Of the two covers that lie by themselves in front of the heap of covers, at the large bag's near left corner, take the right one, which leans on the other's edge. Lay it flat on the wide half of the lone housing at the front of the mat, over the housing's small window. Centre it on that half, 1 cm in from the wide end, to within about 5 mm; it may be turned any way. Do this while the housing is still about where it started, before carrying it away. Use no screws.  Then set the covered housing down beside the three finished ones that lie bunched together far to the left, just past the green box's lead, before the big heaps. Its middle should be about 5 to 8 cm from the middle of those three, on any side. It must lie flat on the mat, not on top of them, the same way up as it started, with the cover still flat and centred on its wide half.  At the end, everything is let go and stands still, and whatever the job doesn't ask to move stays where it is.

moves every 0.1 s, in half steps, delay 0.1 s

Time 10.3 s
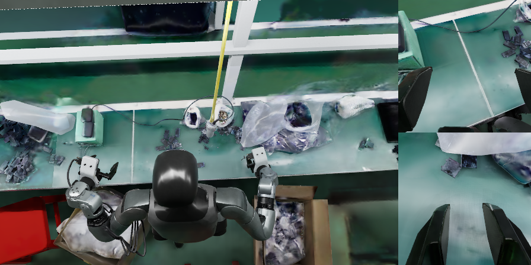C573 R559788315478575562596506526029e556743245 L420745303527557577595497469082e426744242

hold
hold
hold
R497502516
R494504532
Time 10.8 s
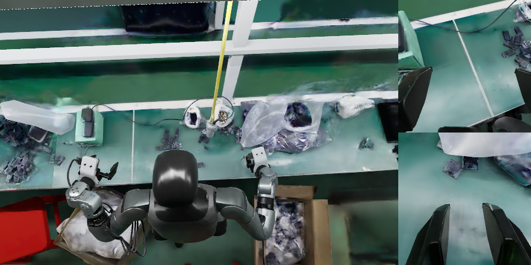C573 R558787316478575562596506527029e556743246 L420745303527557577595497469082e426744242

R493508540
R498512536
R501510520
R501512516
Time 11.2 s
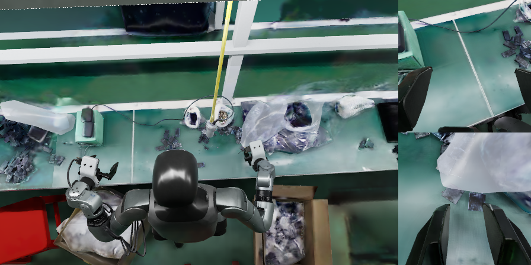C573 R556788323477574563596507527029e557745252 L420745303527557577595497469082e426744242

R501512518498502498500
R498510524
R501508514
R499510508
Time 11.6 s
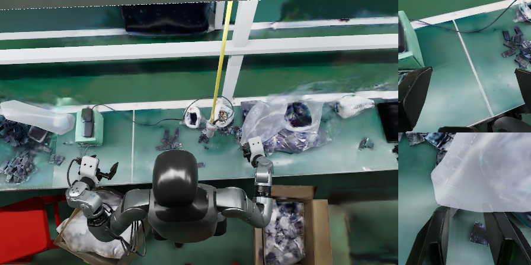C573 R556789327478575563596506526029e557747256 L420745303527557577595497469082e426744242

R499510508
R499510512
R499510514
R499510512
